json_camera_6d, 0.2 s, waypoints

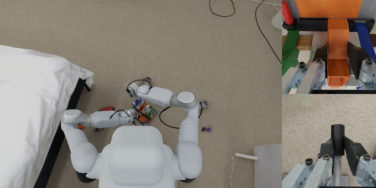R -96 -11 1460, -40 1 92, 62 -74 27, 19. L -14 153 1432, 28 -2 96, -78 -58 22, 28. Camera 1495, 0 -34 -94
{"right": {"position": [-0.096, -0.011, 1.460], "rotation": [-0.679, -0.675, -0.290, 0.617, -0.738, 0.273], "gripper": 0.019}, "left": {"position": [-0.014, 0.153, 1.432], "rotation": [-0.554, 0.813, 0.180, -0.783, -0.582, 0.219], "gripper": 0.028}}

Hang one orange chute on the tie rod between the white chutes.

{"right": {"position": [-0.093, -0.011, 1.459], "rotation": [-0.679, -0.675, -0.288, 0.619, -0.737, 0.269], "gripper": 0.006}, "left": {"position": [-0.014, 0.153, 1.432], "rotation": [-0.554, 0.813, 0.180, -0.783, -0.582, 0.219], "gripper": 0.015}}
